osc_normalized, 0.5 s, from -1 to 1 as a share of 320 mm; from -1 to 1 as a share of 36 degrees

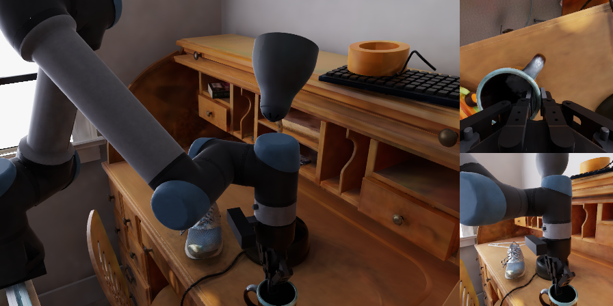R 441 -383 83, 0 -2 -100, 26 97 -2, 9. Camera 68 -836 622, 48 78 -41, 85 -52 0

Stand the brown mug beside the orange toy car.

[0.000, 0.004, 0.170, 0.002, 0.004, -0.003, 0.06]
